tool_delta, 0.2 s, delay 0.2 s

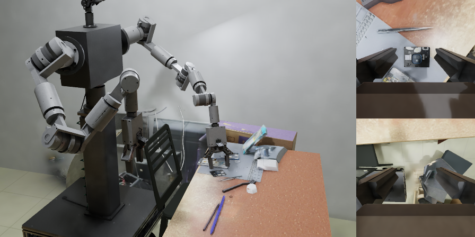R -161 656 1272, 1 100 2, -32 2 -95, 74. L 206 879 1694, 10 94 -32, -95 0 -31, 74. Camera 919, 0 34 94, 100 0 0

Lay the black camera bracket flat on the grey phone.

R500500500500500500500 L498500505
